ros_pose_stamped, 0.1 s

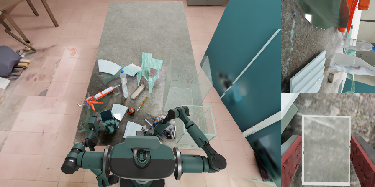R 307 -14 24, 37 6 -93, 16 -99 0, 36. L 401 408 98, 93 -3 -38, 38 2 93, 86. Camera -128 -9 1357, 53 3 -85, 3 -100 -1
right_pose: {position: {x: 0.3071, y: -0.0145, z: 0.0241}, orientation: {x: -0.979, y: -0.080, z: -0.189, w: 0.015}}
right_gripper: {position: 0.0362}
left_pose: {position: {x: 0.4011, y: 0.4081, z: 0.0982}, orientation: {x: 0.587, y: 0.586, z: 0.383, w: 0.407}}
left_gripper: {position: 0.0860}

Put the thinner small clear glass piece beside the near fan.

right_pose: {position: {x: 0.3071, y: -0.0144, z: 0.0201}, orientation: {x: -0.979, y: -0.081, z: -0.186, w: 0.018}}
right_gripper: {position: 0.0000}
